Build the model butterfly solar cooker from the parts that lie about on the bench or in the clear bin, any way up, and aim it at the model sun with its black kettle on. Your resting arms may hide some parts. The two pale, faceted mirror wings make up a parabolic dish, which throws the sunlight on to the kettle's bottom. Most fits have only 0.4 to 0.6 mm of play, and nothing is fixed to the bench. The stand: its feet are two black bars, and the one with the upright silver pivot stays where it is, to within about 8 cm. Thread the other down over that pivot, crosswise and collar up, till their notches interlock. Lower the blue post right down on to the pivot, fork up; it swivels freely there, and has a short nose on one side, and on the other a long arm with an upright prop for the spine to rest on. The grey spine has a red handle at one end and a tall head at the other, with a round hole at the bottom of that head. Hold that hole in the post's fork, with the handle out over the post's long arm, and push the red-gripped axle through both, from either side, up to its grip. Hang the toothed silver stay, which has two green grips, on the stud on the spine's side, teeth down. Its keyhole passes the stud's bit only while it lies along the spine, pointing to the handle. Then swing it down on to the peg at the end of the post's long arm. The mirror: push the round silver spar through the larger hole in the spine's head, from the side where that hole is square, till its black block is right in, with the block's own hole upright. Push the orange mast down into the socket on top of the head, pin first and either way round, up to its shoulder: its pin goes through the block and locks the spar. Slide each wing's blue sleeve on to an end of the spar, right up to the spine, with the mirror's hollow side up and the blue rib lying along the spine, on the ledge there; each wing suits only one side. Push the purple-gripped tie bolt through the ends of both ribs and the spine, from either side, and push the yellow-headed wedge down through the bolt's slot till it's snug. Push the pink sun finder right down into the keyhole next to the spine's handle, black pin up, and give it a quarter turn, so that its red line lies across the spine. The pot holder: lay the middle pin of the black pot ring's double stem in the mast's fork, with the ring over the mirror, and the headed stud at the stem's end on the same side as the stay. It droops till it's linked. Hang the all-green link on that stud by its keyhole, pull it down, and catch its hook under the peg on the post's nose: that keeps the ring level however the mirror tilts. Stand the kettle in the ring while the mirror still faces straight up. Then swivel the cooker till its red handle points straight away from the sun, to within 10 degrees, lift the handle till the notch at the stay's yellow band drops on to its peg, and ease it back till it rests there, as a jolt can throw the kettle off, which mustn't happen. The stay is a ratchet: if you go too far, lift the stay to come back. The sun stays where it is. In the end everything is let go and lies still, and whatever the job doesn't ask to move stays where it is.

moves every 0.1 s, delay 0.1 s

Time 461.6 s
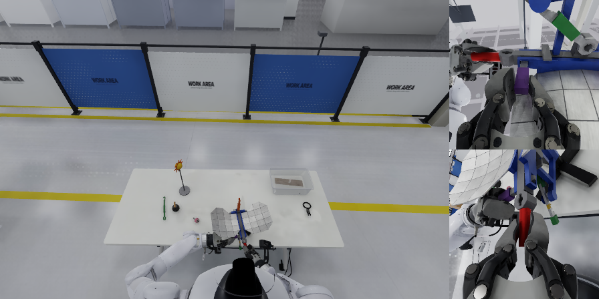C545 R530795355451534581570571512017e627754264 L518793367599498510490498599017e414759305

L508500501
L508500501
L507500500
L506500500
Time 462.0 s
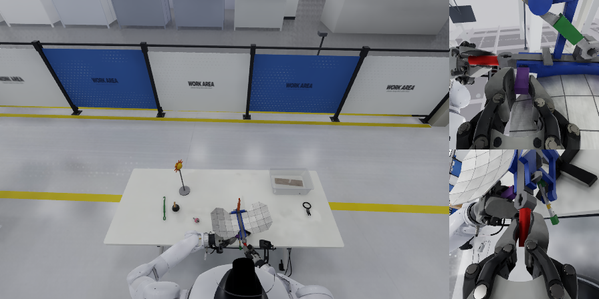C545 R530795355451534581570571512017e627754264 L521793368600498510490498599017e415759306

L506500500
L504500500
L502500500e499497505
Le499497504
